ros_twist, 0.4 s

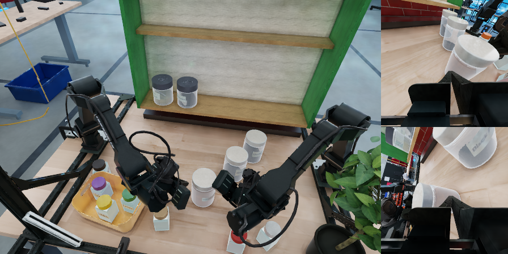R -156 -76 71, 57 60 -57, -3 -67 -74, 0. L -153 48 69, 52 -66 -54, -67 -71 22, 0. Camera -593 -34 717, 74 11 -66, 16 -99 1

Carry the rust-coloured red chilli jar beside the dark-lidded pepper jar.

right_twist: {linear: {x: 0.002, y: 0.030, z: 0.007}, angular: {x: 0.02, y: -0.03, z: 0.00}}
right_gripper: {position: 0.000}
left_twist: {linear: {x: -0.002, y: -0.032, z: 0.013}, angular: {x: 0.01, y: 0.00, z: 0.00}}
left_gripper: {position: 0.000}
